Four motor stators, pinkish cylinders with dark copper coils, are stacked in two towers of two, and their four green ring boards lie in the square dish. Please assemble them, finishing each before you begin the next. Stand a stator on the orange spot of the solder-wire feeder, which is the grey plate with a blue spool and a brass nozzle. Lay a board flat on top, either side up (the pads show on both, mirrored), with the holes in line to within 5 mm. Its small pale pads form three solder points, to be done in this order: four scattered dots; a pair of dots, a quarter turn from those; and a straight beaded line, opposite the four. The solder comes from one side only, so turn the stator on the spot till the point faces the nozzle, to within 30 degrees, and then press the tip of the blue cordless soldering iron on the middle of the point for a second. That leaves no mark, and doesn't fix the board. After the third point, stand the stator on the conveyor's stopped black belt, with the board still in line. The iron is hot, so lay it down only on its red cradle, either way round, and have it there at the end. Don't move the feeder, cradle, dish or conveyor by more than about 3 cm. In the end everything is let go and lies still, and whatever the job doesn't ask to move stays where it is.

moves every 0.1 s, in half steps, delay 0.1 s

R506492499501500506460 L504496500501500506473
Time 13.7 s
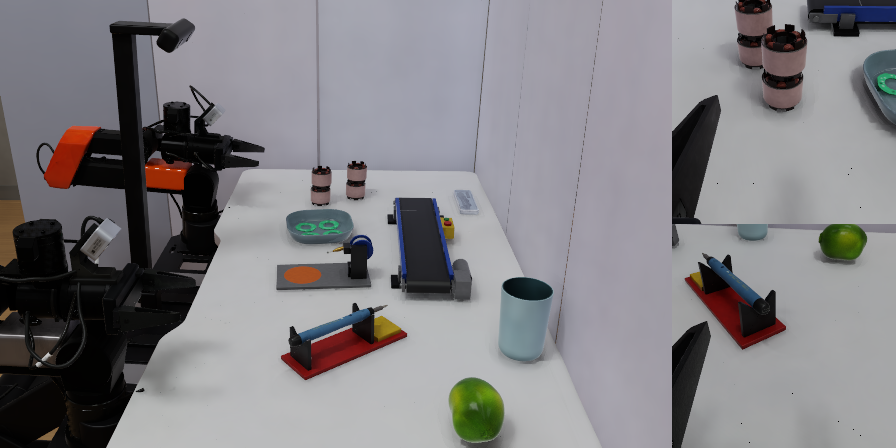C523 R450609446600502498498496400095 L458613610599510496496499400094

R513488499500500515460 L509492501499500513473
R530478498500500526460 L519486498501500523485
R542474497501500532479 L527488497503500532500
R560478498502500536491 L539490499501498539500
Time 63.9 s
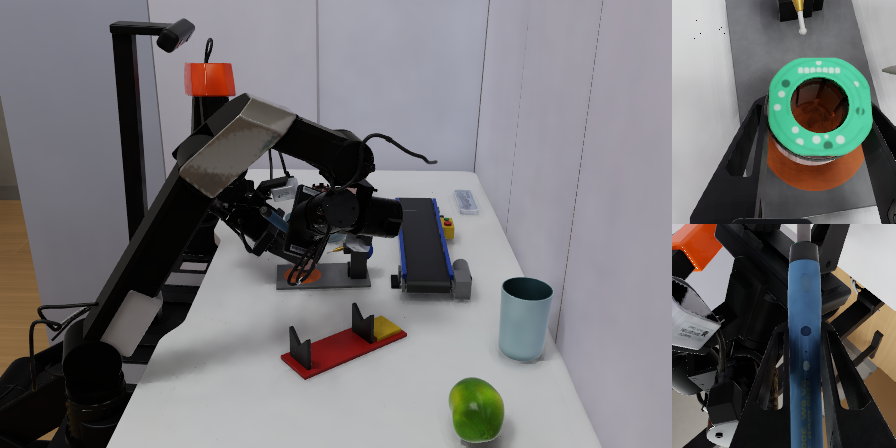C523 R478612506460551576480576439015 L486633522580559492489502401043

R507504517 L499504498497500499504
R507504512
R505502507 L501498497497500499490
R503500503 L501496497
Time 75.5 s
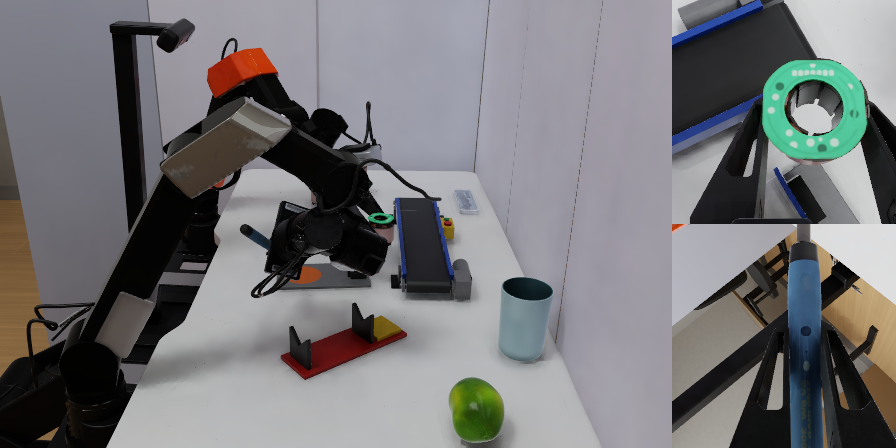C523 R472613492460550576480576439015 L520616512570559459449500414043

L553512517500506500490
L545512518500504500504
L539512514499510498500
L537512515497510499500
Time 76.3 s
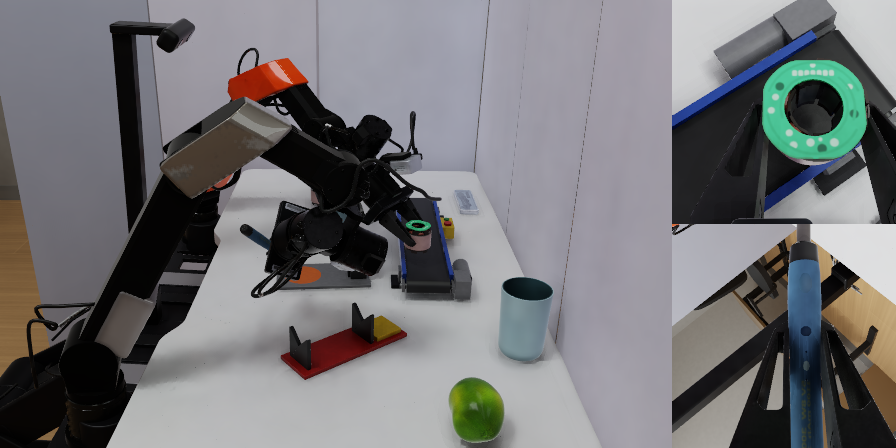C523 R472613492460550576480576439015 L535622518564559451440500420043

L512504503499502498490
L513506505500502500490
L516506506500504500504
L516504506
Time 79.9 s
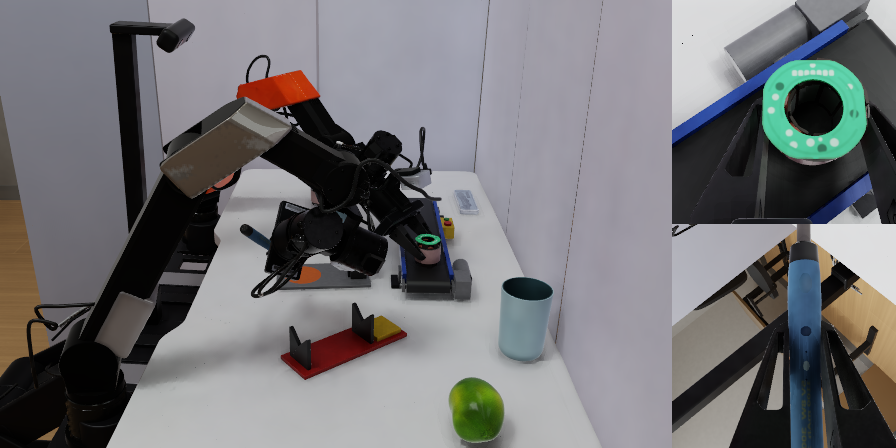C523 R472613492460550576480576439015 L539629519564558449438500422043

L498506501501500502490
L500506500
L500506500500500500504
L500504500
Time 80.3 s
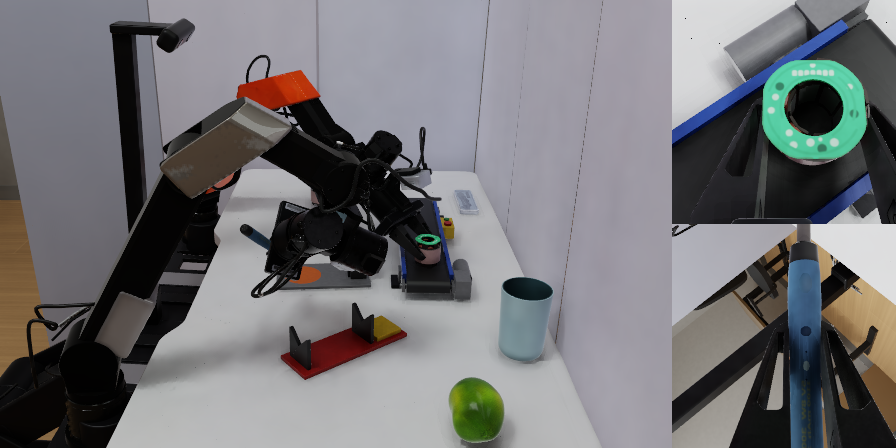C523 R472613492460550576480576439015 L539629519564558449437500422043

L499502498500500500490
L500502500
L498502501500500500504
L498502501500500500522
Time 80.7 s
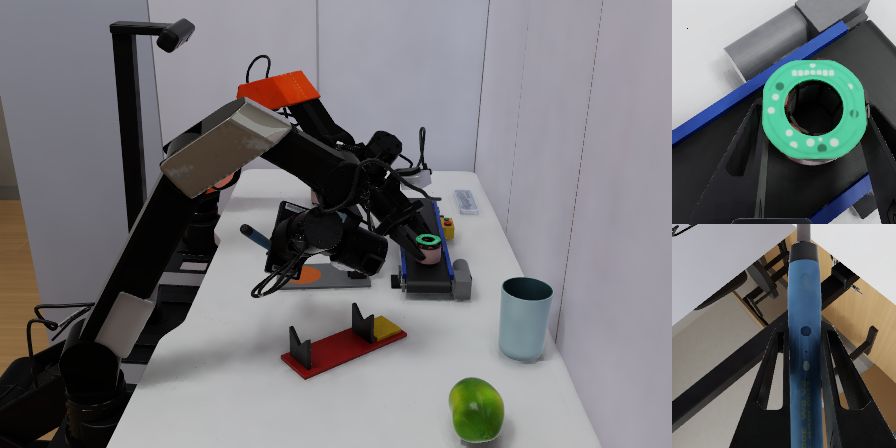C523 R472613492460550576480576439015 L539629519564558449437500422043

L499500498500500500522
L500502500502500499514
hold
hold
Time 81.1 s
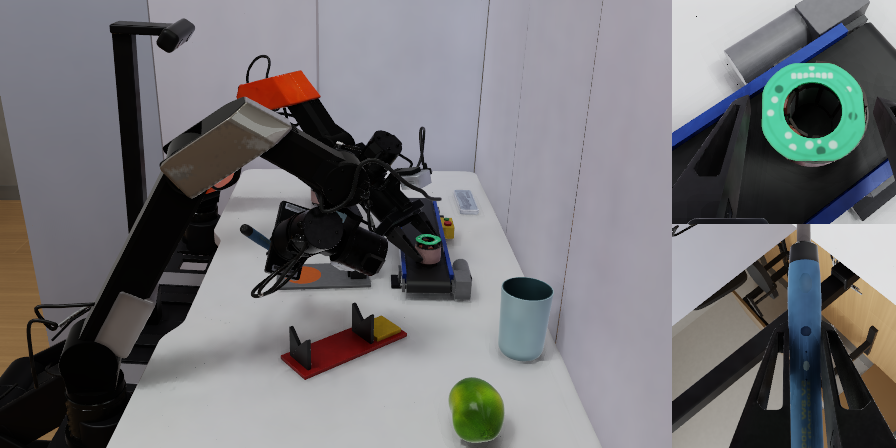C523 R472613492460550576480576439015 L540628519564557449438500422063

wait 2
L492492506
L486484513
L476472521
L470458526500498500500
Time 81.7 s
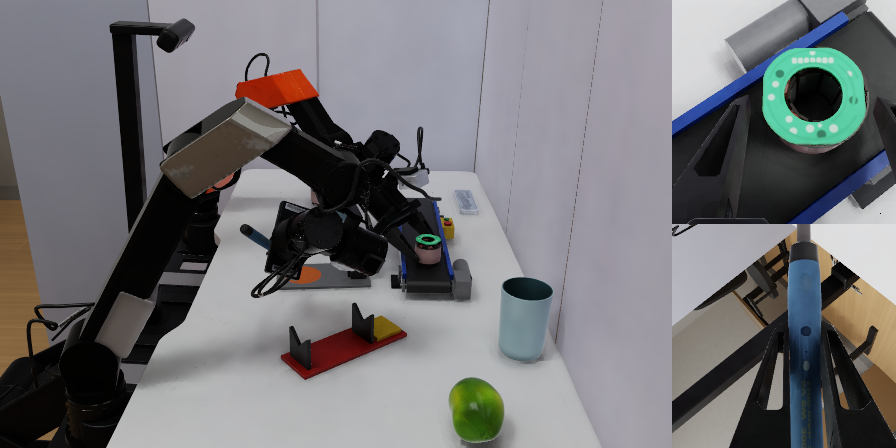C523 R472613492460550576480576439015 L538628520563558449438500422063

L468452542500492500500
L467450555501488502500
L473456553501488502500
L479458557500486500500
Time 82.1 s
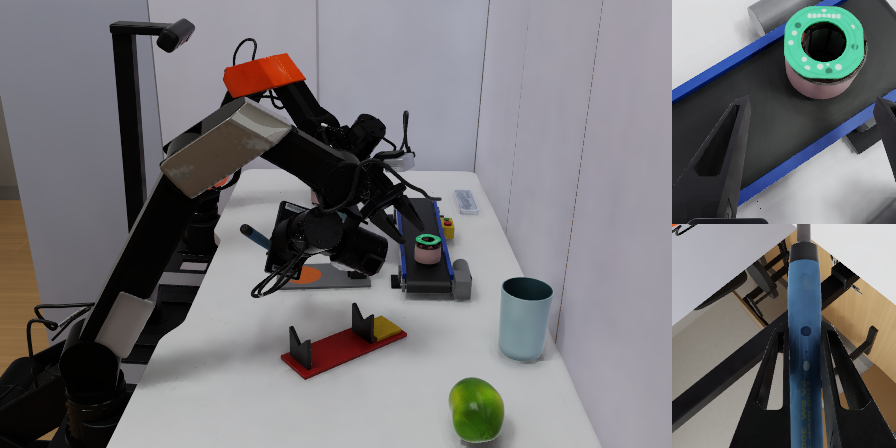C523 R472613492460550576480576439015 L531622529565561454442500419063

L482466571501482502500
L482470580502482504500
L488472557500488500500
L490474559500486500500
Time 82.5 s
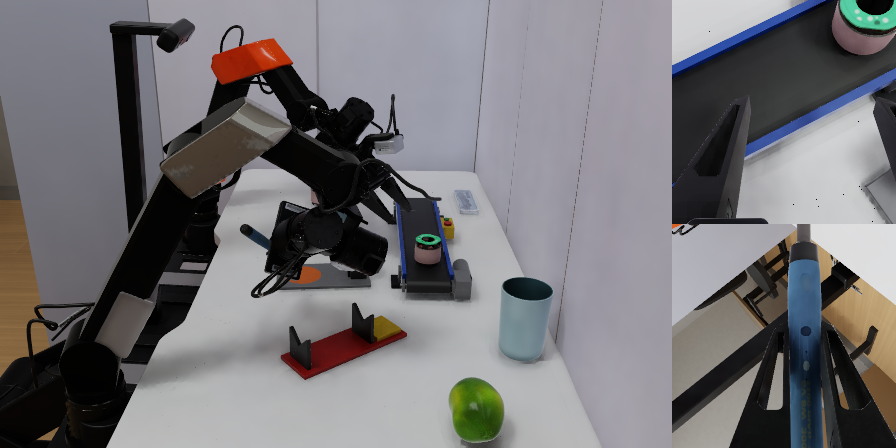C523 R472613492460550576480576439015 L528618539567563461449500414063

L488480568501484502500
L484480581502482504500
L488480559501486502500
L490480559501486502500
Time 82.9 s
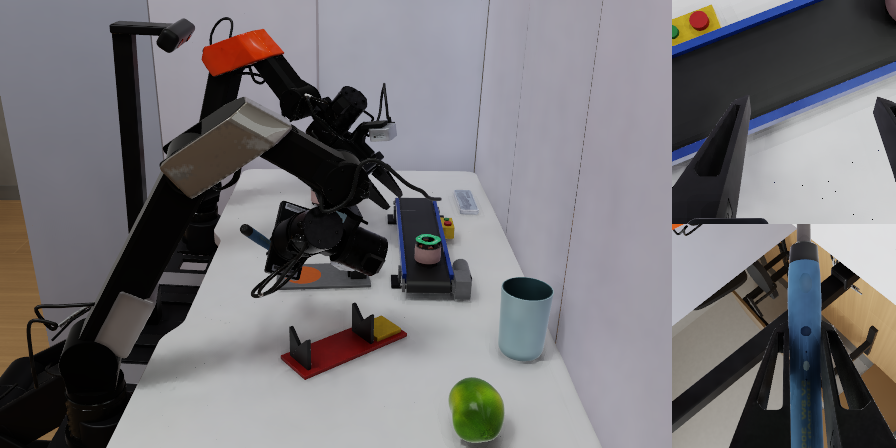C523 R472613492460550576480576439015 L526615552570565469459500409063

L488486568499484503500
L485490582502480504500
L489488561501486502500
L488488559501486502500
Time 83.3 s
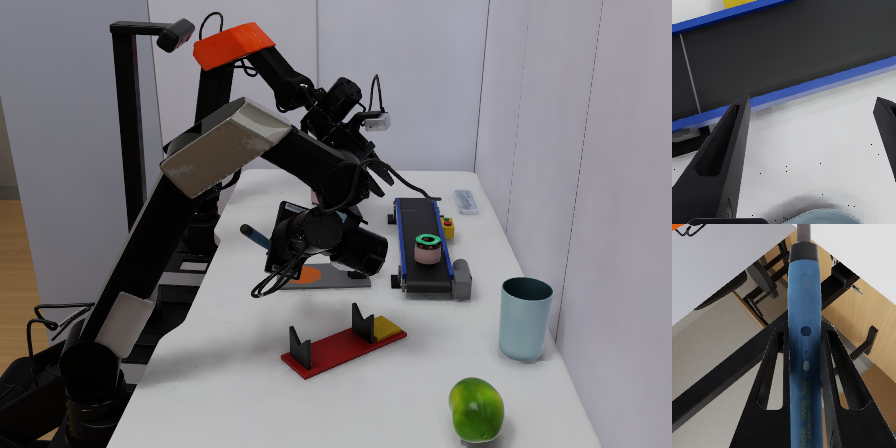C523 R472613492460550576480576439015 L523614564571567476468501405063

L486494569500484504500
L482496581500482504500
L487492562501486502500
L486494560499486503500
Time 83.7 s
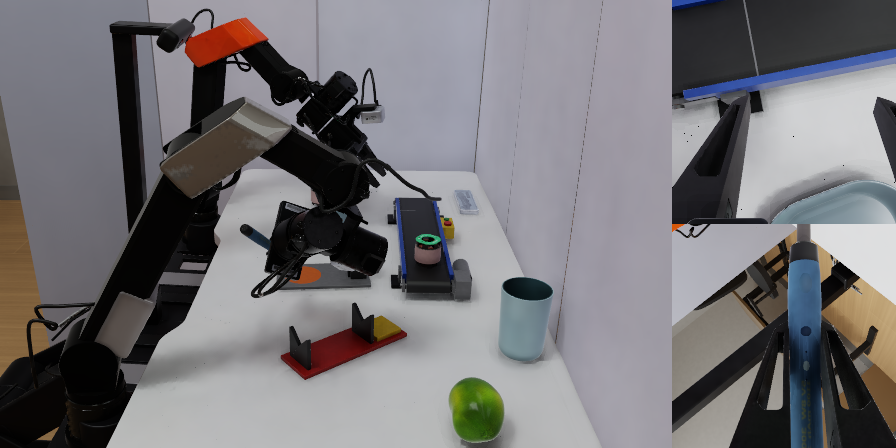C523 R472613492460550576480576439015 L521614577571569484477501403063

L485496567499484503500
L482500581500482504500
L486496560499486503500
L486498560501486502500
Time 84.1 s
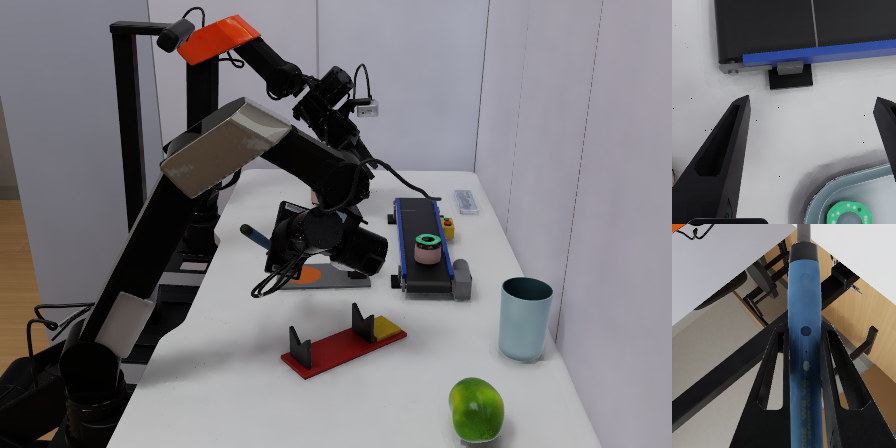C523 R472613492460550576480576439015 L518614587570571490486500401063

L485502567500486504500
L482504580501482506500
L489500561501486502500
L488502559501486502500
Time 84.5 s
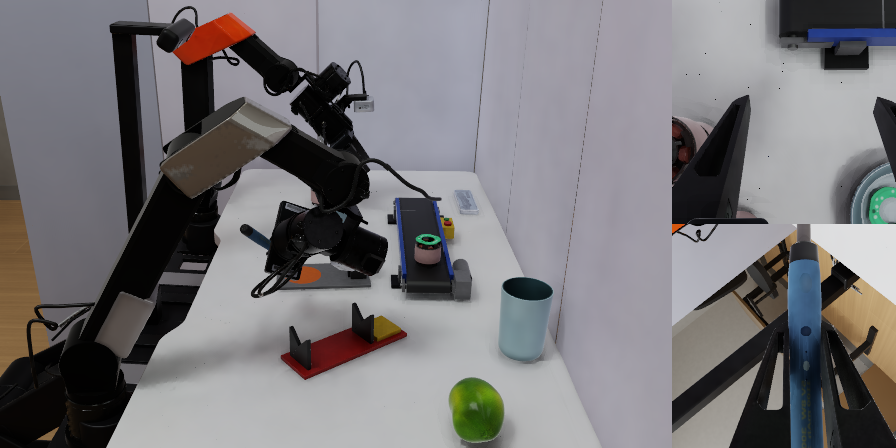C523 R472613492460550576480576439015 L516615599569573497495500400063

L484506565500486504500
L484506570500484504500
L485506561500486504500
L488506549499490503500
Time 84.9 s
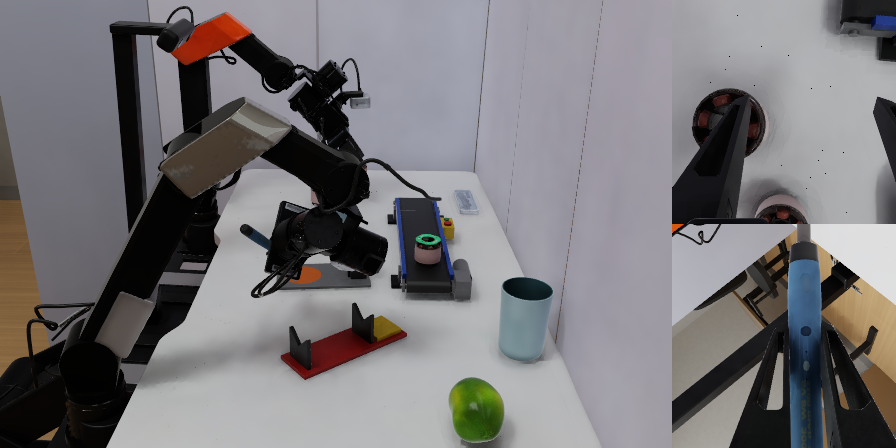C523 R472613492460550576480576439015 L514616611567574503504500400063

L490504539499492503500
L492504532501492502500
L493502525
L493502520500496500500
